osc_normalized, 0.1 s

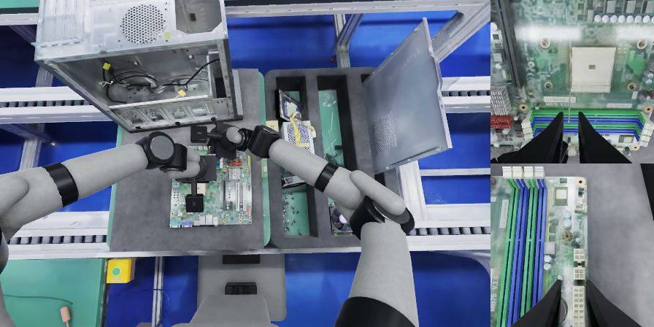R 488 75 21, -1 62 -78, 100 2 0, 21. L 396 91 63, 0 0 -100, -1 100 0, 12. Base. Camera 260 -39 770, 23 1 -97, -1 -100 -1

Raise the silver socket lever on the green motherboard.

[0.004, -0.002, 0.004, -0.002, -0.004, -0.005, 0.51, 0.000, 0.000, 0.000, 0.000, 0.000, 0.000, 0.69, 0.000, 0.000, 0.000]
